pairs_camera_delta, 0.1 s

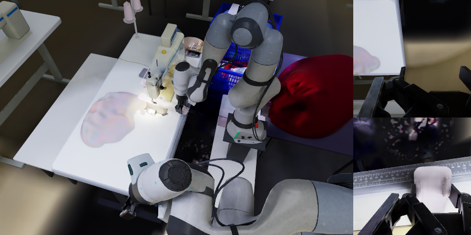R 33 -52 1446, 1 57 82, -40 76 -52, 55. L -152 254 784, -44 39 81, -29 79 -54, 88. Camera 1184, 0 -57 -82

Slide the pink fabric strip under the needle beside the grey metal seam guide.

R: position x=+0 y=-3 z=+10 rotation rx=-0.2 ry=-3.4 rz=-3.2 grip=-15
